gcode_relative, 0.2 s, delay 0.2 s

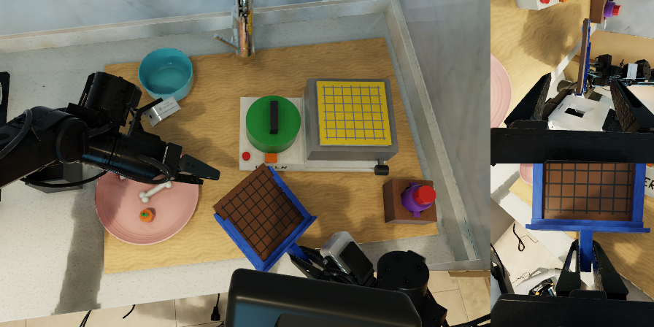R 246 -43 97, 40 74 -54, 77 -59 -24, 14. L 340 129 160, -3 -86 -51, -3 -51 86, 71. Camera 208 44 702, 30 4 -95, 13 -99 0

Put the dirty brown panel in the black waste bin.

T1 G91 G1 X2.2 Y2.3 Z-2.8 A1.3 B-0.6 C1.5 S0.0
T2 G91 G1 X0.4 Y-3.4 Z-0.9 A0.0 B0.0 C0.0 S69.5
